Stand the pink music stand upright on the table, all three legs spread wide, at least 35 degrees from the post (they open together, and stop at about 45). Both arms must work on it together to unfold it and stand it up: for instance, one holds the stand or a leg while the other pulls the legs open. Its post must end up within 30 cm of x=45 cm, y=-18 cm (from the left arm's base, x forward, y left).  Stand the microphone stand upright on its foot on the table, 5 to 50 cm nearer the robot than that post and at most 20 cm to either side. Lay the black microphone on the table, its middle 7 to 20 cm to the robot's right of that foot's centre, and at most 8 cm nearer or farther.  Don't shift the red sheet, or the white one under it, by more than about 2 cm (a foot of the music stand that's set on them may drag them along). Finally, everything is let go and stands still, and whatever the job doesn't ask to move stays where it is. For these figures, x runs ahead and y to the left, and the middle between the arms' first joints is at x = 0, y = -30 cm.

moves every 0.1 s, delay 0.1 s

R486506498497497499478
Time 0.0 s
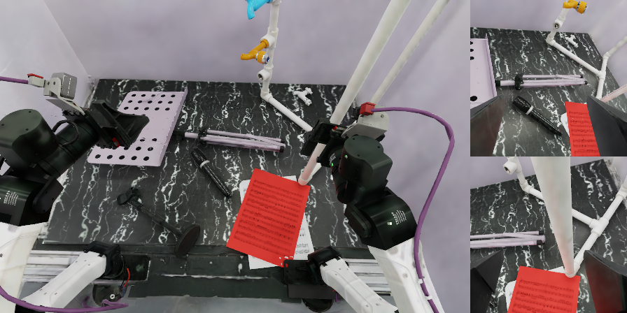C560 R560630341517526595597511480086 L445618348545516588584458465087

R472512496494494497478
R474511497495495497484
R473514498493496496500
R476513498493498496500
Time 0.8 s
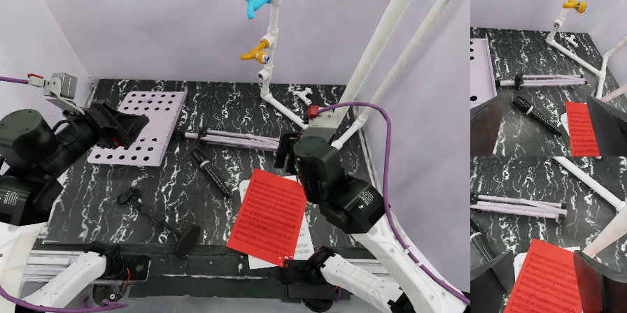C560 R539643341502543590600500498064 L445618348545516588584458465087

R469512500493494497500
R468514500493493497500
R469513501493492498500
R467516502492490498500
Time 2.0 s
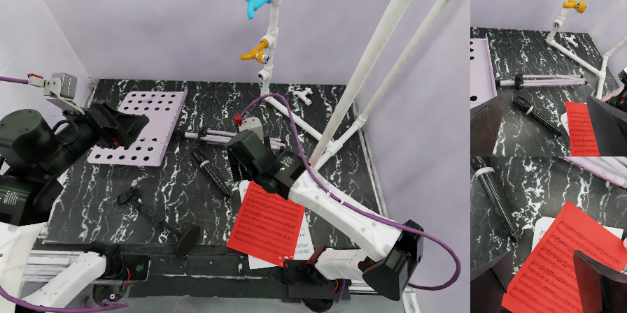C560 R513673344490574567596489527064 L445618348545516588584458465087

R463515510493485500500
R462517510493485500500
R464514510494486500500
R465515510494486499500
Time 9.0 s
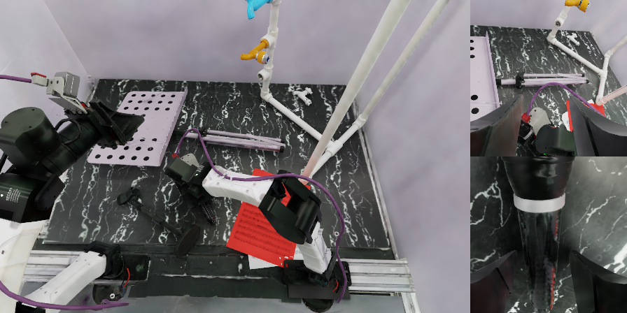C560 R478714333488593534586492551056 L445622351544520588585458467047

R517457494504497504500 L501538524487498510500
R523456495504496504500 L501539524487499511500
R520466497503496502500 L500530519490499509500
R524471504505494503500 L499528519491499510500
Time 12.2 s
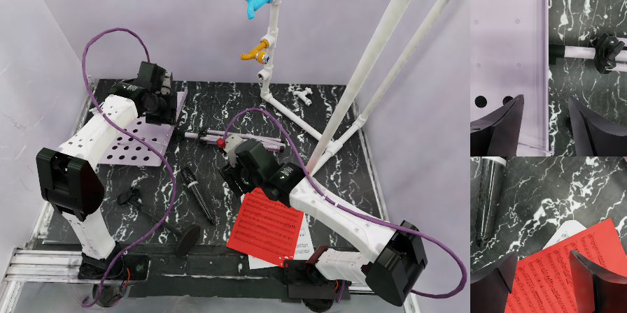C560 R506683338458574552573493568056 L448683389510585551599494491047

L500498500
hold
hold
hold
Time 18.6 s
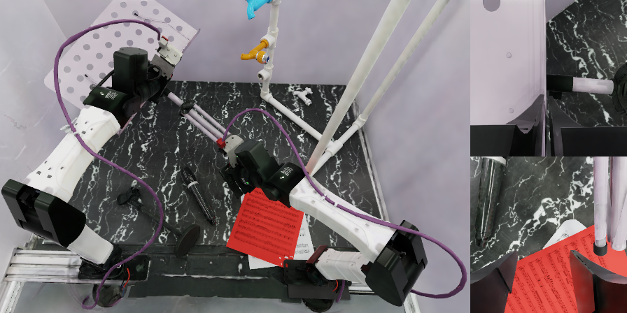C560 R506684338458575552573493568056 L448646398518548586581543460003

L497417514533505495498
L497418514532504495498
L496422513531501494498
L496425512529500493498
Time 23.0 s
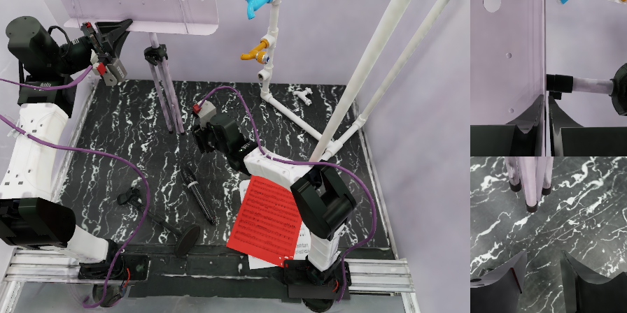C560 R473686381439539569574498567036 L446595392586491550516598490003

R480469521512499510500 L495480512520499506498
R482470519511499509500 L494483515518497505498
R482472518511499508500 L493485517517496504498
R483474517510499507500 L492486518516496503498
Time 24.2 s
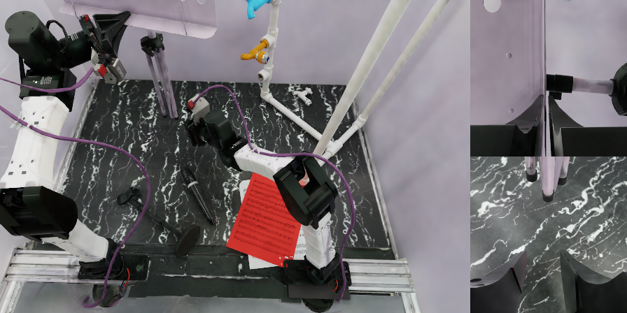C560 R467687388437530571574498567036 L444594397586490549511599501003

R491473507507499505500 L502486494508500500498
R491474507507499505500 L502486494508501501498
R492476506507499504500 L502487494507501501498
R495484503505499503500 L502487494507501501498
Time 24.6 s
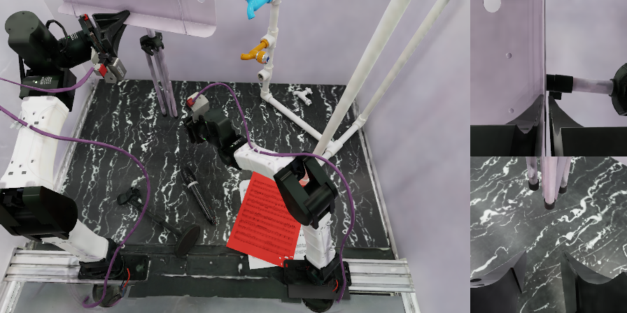C560 R466681389436525572574498567036 L444594397586489550511599501003

R498494501 L502487494507501501498
L502487494507501500498
L502488494507501500498
L502487494507501500498
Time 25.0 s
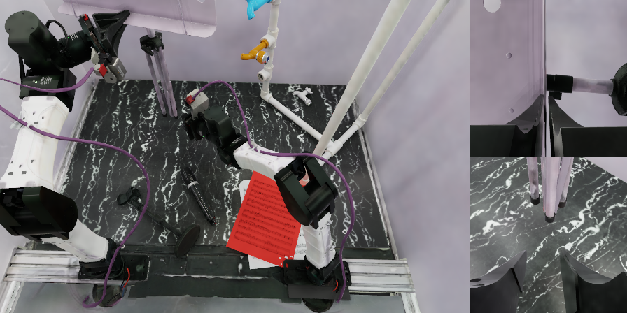C560 R465679390435522573574498567036 L444594397586489550512599501003

R500502499 L502488495507501501498
L502488495507501501498
L502488495507501501498
R501502500 L502488495507501501498
R501502500 L502488495507501501498
R501502500 L502488495507501501498
L502488495507501501498
L502488495507501501498
L501488495507500501498
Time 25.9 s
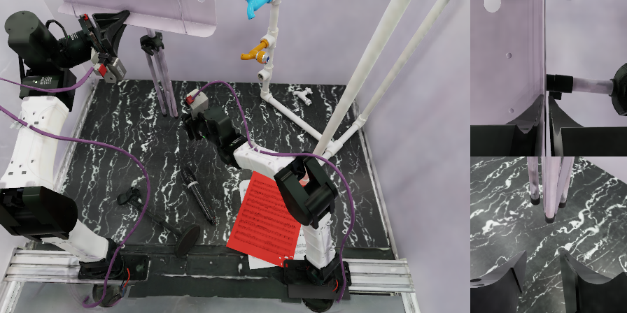C560 R465679390435522572574497567036 L444594397586489549512599501003

L501488496507500501498
L500488496507500501498
L500488496507500501498
R492505508498502499500 L500488496507500501498
R484508516498503498500 L501489496507500500498
R478511523497504498500 L500489496507500500498
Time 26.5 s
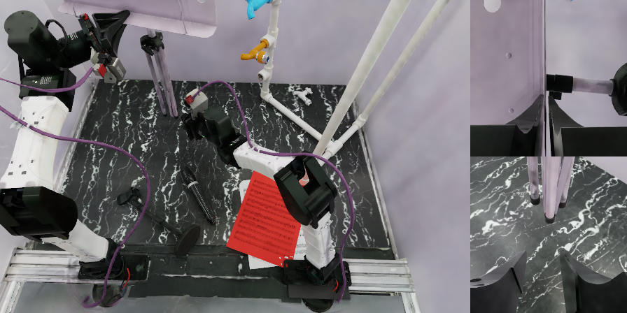C560 R464679391435522573574497567036 L444594396587489549511599501003

R479513523496505498500 L500490497507500500498
R483513517496505498500 L500490497506500500498
R485510512496504498500 L501490497506500500498
R487507509497503499500 L500491497506500500498
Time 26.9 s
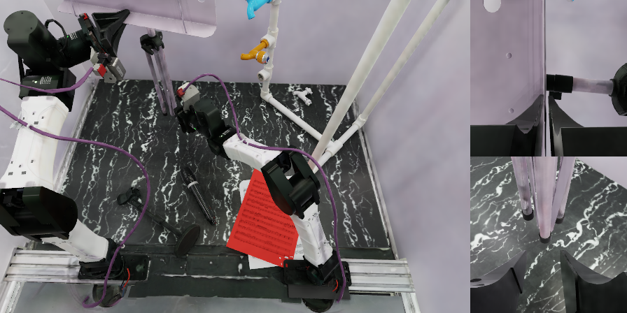C560 R458683400438525574576496565036 L444593396587489549512599502003

R488506508497503499500 L500491497506500501498
R491505504498503500500 L500491497506499501498
R492505503498502500500 L500491497507500501498
R492505502 L500491497507500501498
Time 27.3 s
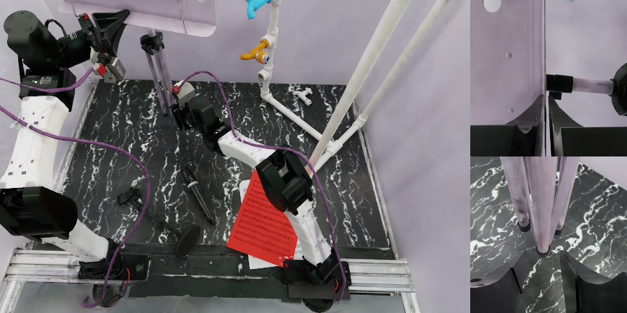C560 R456685402439526575577496564036 L444593396587489549512599501003

R491503504 L499491497507499501498
R491502505 L501491497507500501498
R491502504 L501491497507500501498
R493502502 L500491497507500501498
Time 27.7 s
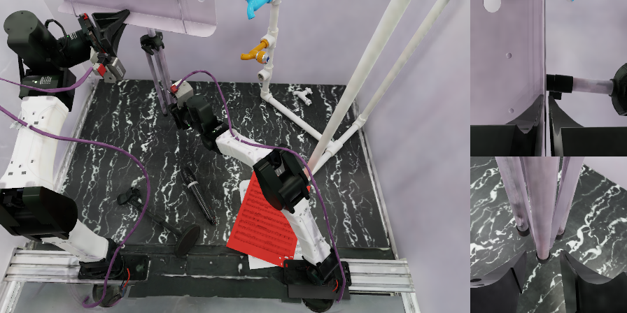C560 R454685404439525575577496564036 L444593396587489549512599501003

R495502500 L500491497507500501498
R496502498498502500464 L500491497507500501498
R496500498498502501464 L500491497507500501498
R496500498498502501477 L500491497507500501498
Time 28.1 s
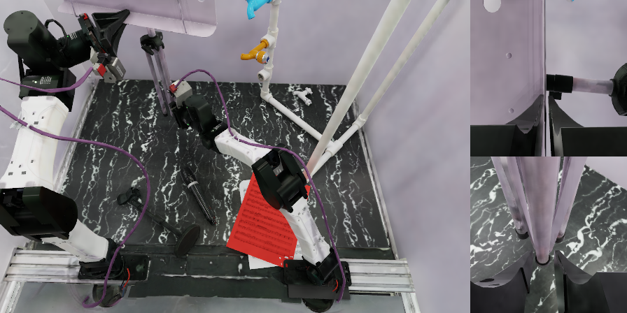C560 R453686405439526575577496564018 L444593396587489549512599502003

R497500499499501501488 L500491498506500501498
R498501498499501500488 L500492498506500501498
R498501498499500500488 L500492499506500500498
R498501498 L500492499506500500498
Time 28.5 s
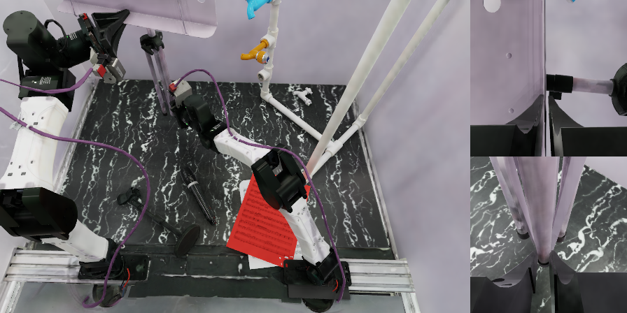C560 R453685405440526575578497563013 L444593396587489549511599502003

R498501498 L500491499506499500498
R498499499 L500490499506499500498
R499498499 L500489498506499500498
R499498499 L499489498506499500498
R499498499 L499489498506499500498
R499498499 L499489498506499500498
R499498499 L500489498506499500498
L500489498506499500498
L499489498506499500498
L499489498506499500498
L499489498506499500498
L499489498506499500498
R506500494498500497490 L499489498506499500498
R512501488495500495490 L499490498506499500498
R522504479491500490490 L500490498506500500498
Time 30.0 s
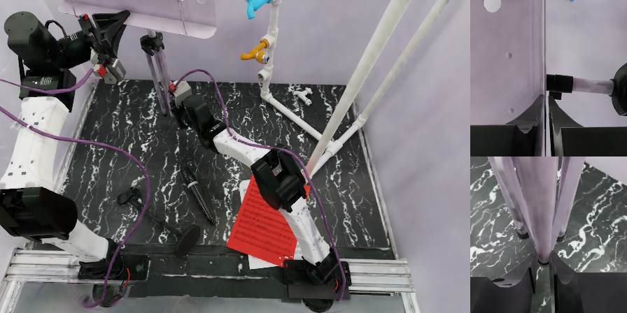C560 R453686405440527575578498563012 L444593396587489549512599502003

R531507470487500486490 L499490498506500501498
R540511463483500483490 L500489497507500502498
R544513460482500481490 L501489496509501503498
R537512468486500484490 L502489496510501503498
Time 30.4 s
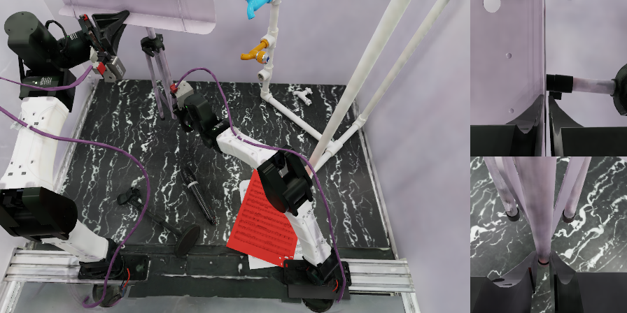C560 R459687397444542571577497563012 L444594397586489550514599498003

R538515468485500484490 L502488495510501503498
R541517466484500482490 L502488495510501503498
R536516471486500485490 L502488495510501503498
R540519468485499483490 L502488495509501502498
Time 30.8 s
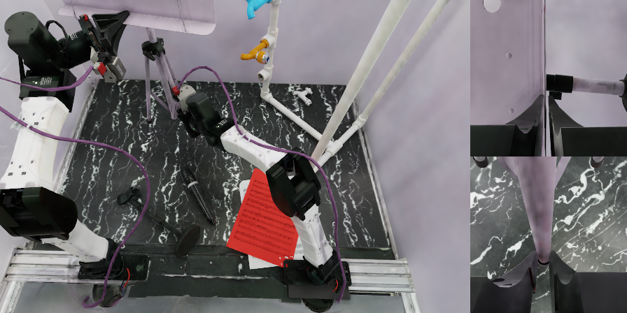C560 R465688391448555566577497563012 L444594397586489550513599499003

R541522468484499483490 L502488495508501502498
R537519472486499485490 L502488496508501501498
R537521472486499484490 L501488496507501501498
R536521474487499485490 L501488496506501500498
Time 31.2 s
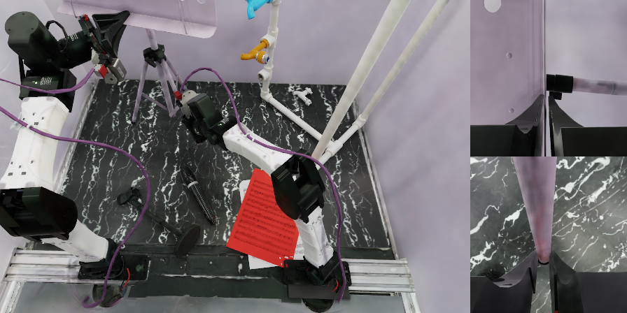C560 R471692384455567559577496564013 L444594396586490550511599502003

R535521475487499485490 L501488496506501500498
R533521478488499486490 L501487496505501499498
R531520480489499487490 L501488497505501499498
R529518483490499489490 L500487497505500499498
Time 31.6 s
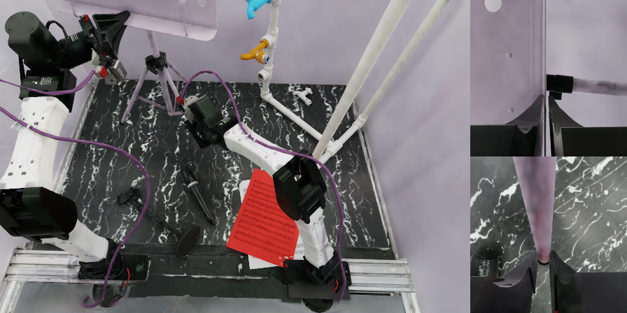C560 R475695379460576552576495565013 L444594396587490549510599503003

R526516486492500490490 L500487497505500498498
R524513489493500491490 L500488497505500498498
R522513491494500492490 L500487497505500499498
R521512493495500492490 L500488498505500499498
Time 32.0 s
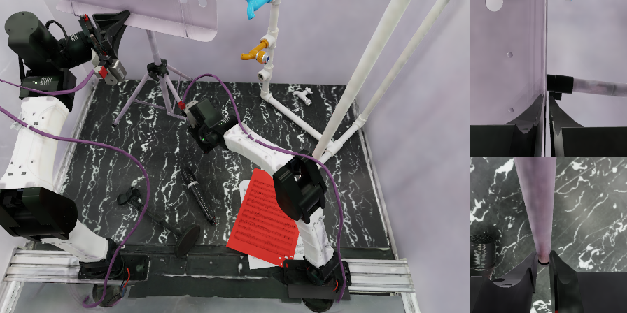C560 R478698375464581547575495566013 L444594396587489549510599503003

R520511495495500493490 L500489498505500499498
R517510497497500494490 L500489498505500499498
R515508500498500495490 L500490498505500500498
R512506502499500497490 L500491498505500500498
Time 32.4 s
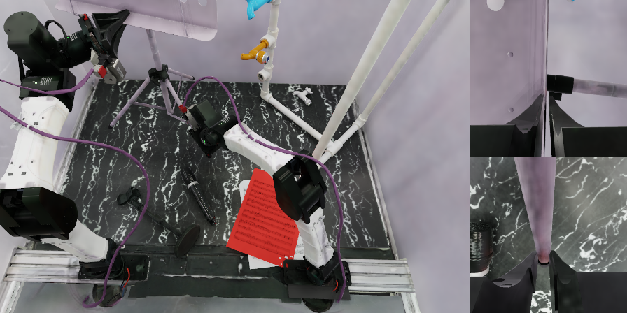C560 R480700373467584543575495566013 L444593396587489549511599503004

R511505504 L500491498505500500498
R511504505 L500491498505500501498
R510504504 L500492499505500501498
R508504503 L500492499505500501498
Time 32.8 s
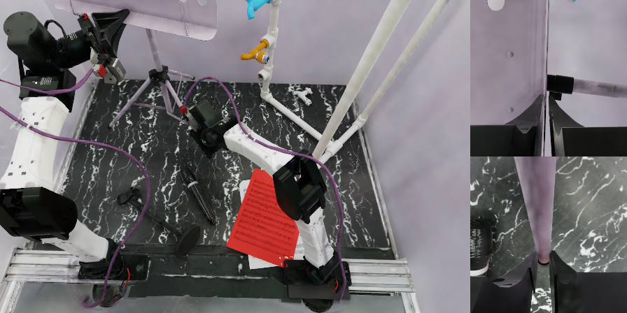C560 R481700373468584543575495566012 L444593396587488549512599503004

R508504503 L500493499505500501498
R507504502 L500494499505500501498
R505504501 L500495499504500501498
R504503500 L500496499504500501498
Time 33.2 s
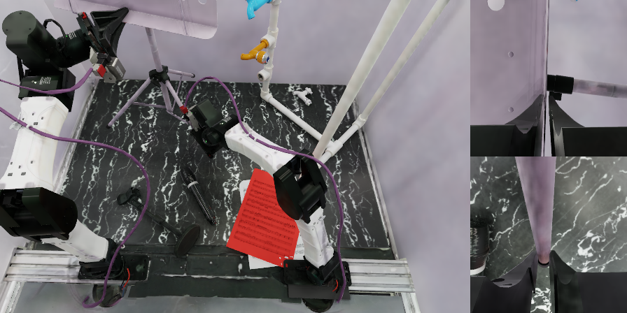C560 R482701373468585542574495567013 L444592396586488549512599504004

R502501501 L500496499504500501498
R502501500 L501496499503500501498
R502501500 L501496499503500501498
R502501500 L500496499503500501498
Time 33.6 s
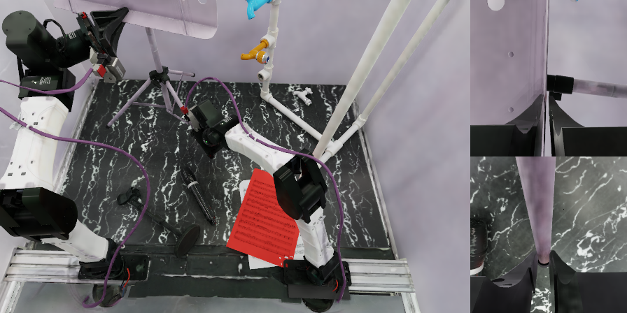C560 R482701373467584543574495567012 L444592396586488549511599505004

R502501499 L500496499503500500498
R503501499 L500496499503500500498
R502501499 L501496499503500500498
R503501499 L500496499503500500498
R503501499 L500496499503500500498
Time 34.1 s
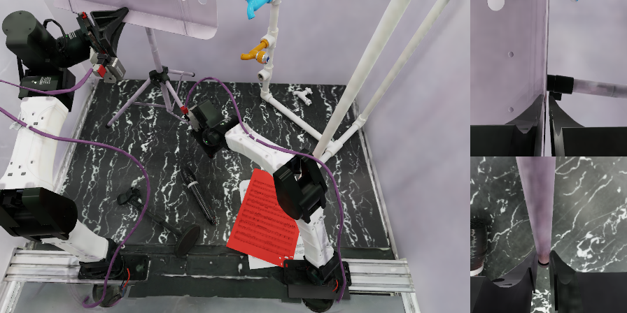C560 R482701374467584543574495567012 L444592396586488549511599505004

R503500499 L499496499503500500498
R502504499 L500500499
R501507499 L500503499
R501515499 L500510499503500500498
R501522499 L500518499
R501526498 L500522499503500500498
R498524500 L500518496504500500498
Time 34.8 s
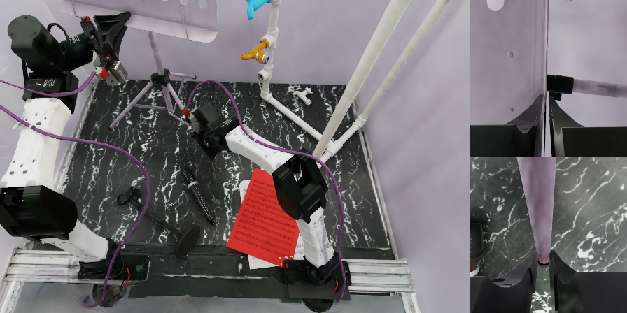C560 R483705372469585541574495567012 L444598397587489549512599503003

R494518503 L500509493505500501498
R491514507503500501490 L500503490507500501498
R489512509503500502490 L500500489507500501498
R489514508503500502490 L500501489507500501498
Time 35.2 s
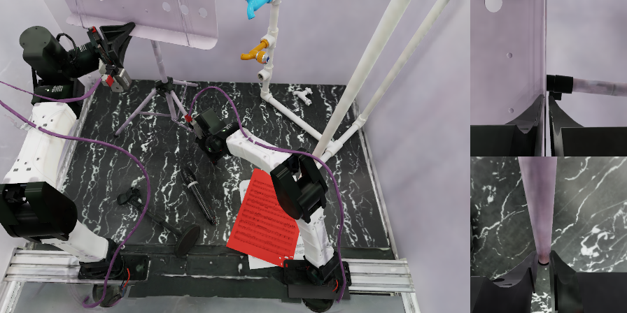C560 R485709372470586541574494567012 L444602397587489549512599502003

R489513506502500502490 L500501491506500501498
R489514504 L500504492505500501498
R489515504 L500505492505500501498
R490514504 L500504492505500501498
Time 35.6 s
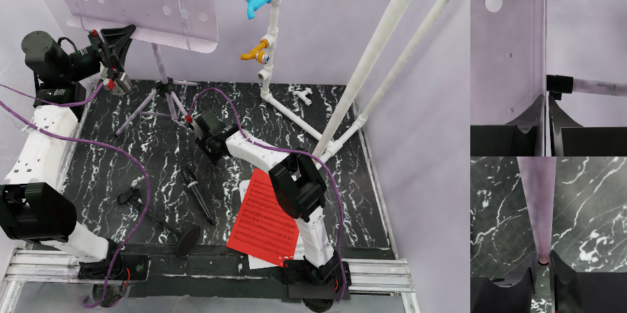C560 R485711372470586542574494566012 L444604397587488549512599503003

R489512504 L500501492505500501498
R490509503 L499499493505499501498
R490509502 L499499493504499501498
R490509502 L499499493504499501498
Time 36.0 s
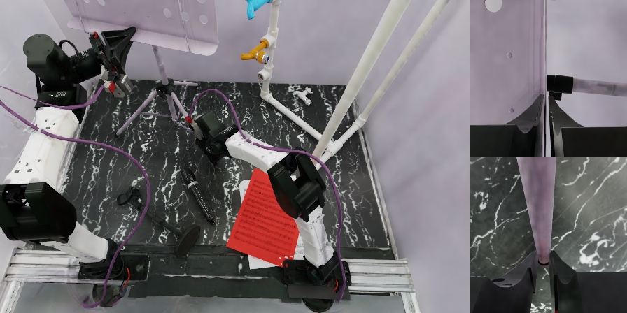C560 R484712372470586542575493566012 L444605397587488548512599503003

R490508502 L499499493504499501498
R491507502 L499498494504500500498
R493506502 L500498495504500500498
R493506503 L501498497503501500498
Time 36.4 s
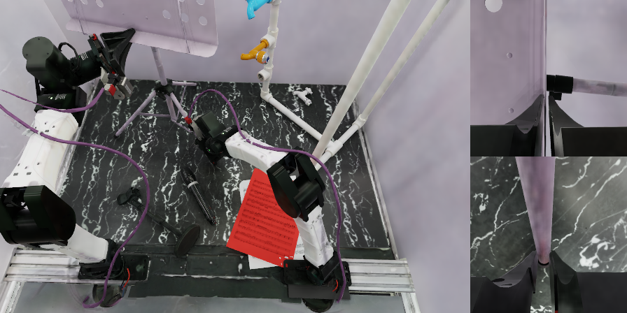C560 R484712373470585542574493567013 L444605395586488550512599505003

R493506502 L502498498503501501498
R493506502 L502498499503501501498
R493506502 L502497499503501501498
R493506503 L502497499503501501498
R494506503 L502497499503501501498
R494506503 L501497499
R494506503 L501497499
R494506503 L501497500
R493506503 L501497499
R494506503 L501497499503501501540
R493506503 L501497499503501501540
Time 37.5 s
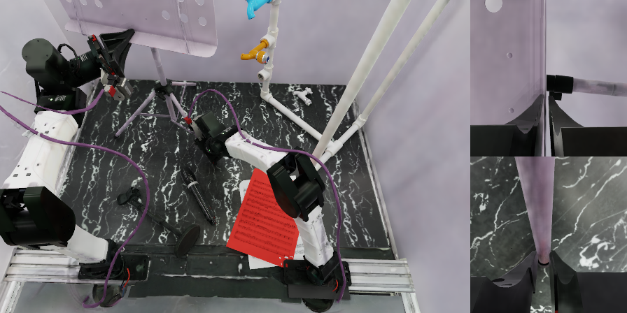C560 R484712373470585542574493567013 L443604395586487550511599507010

R494506503 L501499500501501500540
R494506502 L501511505494501499540
R494506503 L500513506493501499537
R494506503 L500518508490501499522
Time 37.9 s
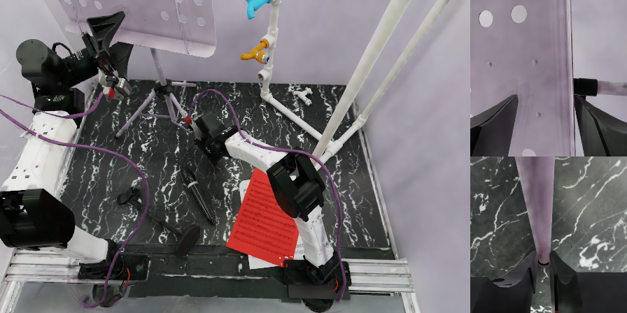C560 R484712373470585542574493567013 L443598392586482548510598519071

R494506503 L499528514486501498500
R494506503 L499529515486501498500
R494506503 L499528515486500498500
R494506503 L498528515486500498500
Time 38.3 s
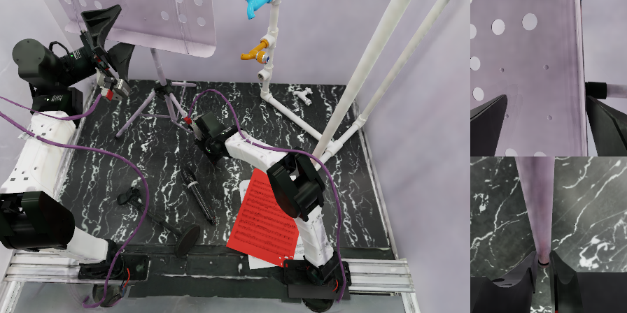C560 R484712373470585542574493567013 L444596391587482546509597521083

R494506503 L493532504485498498500
R494506503 L487535493484497498500
R494506503 L482534479486493498500
R494506503 L475525467489489499500
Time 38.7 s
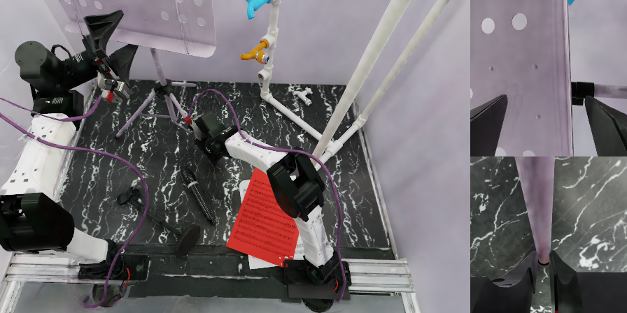C560 R484712373470585542574493567013 L443602389586485549510599513083

R494506503 L473516464493486499500
R494506503500502502528 L470511467493483497500
R494506503500502502528 L465515475490481494500
R495505503500502502525 L467522489487482493500
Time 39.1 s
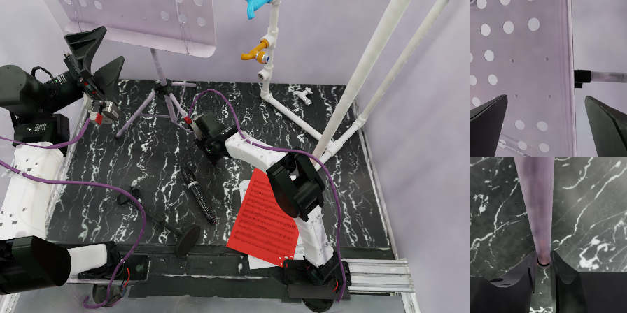C560 R483715374470585543574493567038 L436598374580484558508598517083

R497495499 L464520502483483488500
R498488499 L464517512480484483500
R502475495 L459514517478483479500
R506461492 L458507515478482476500
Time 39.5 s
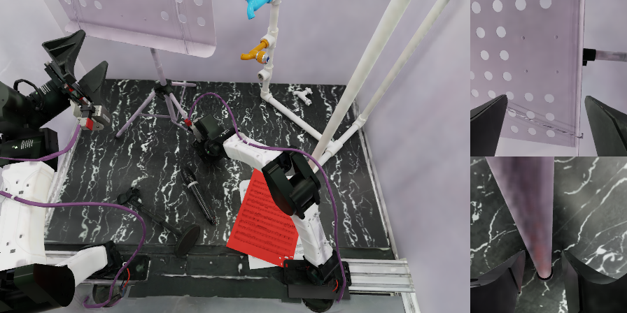C560 R483717374470586542575493566039 L428597372570483569515598510083

R509448487 L461500510482483477500
R511437484 L465498506484485478500
R511435483 L468501504486487480500
R505444473499497500510 L469502503486487480500
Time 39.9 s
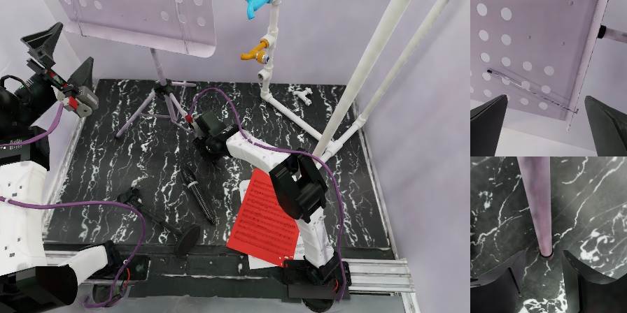C560 R485708371470585543576494565039 L421593373559480578528596503083

R498453464497496499510 L469501502487487480500
R493462458496495498508 L470501502488488480500
R488470453495494498500 L470501500489488480500
R485475453495494498500 L470502499490488480500
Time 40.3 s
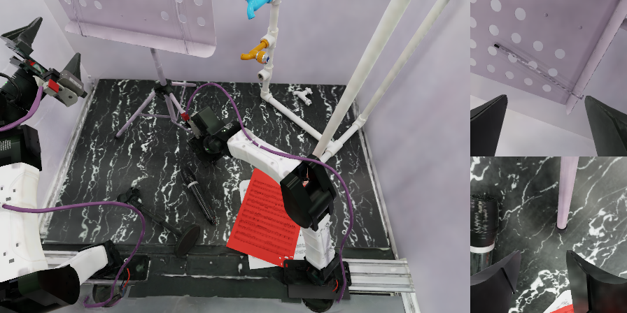C560 R482698362469587539573496568049 L414589372548478585543590500083

R485478456495495498500 L471502499490488480500
R484478455495496499500 L474502499491489482500
R483479455495496499500 L476503499492490483500
R484480456495496499500 L477505500492491485500
